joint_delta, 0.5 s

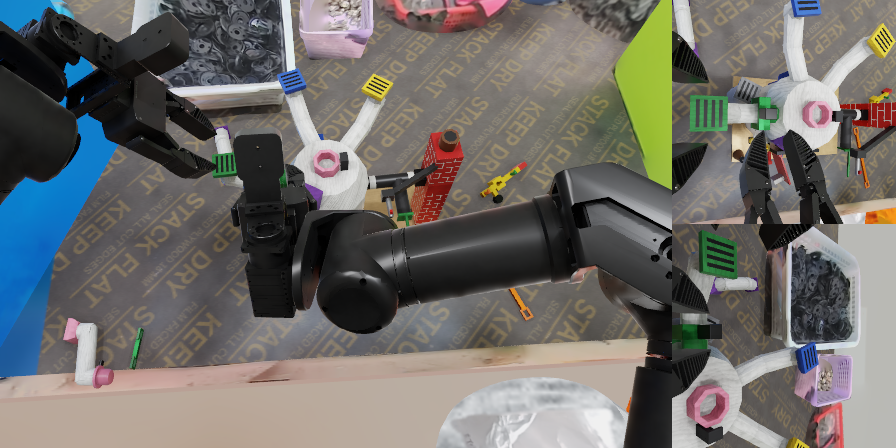R joints -110 -15 108 -114 -137 -13 -76, 507 87 255, 80 10 -59, 12 -99 0, 29. L joints -94 50 -70 -93 25 52 -82, 531 179 285, 6 -51 -86, -99 -13 1, 50. Camera 146 3 873, 42 0 -91, 0 -100 0

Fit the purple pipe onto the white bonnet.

R495471491479493510518501 L497501497498490486500501
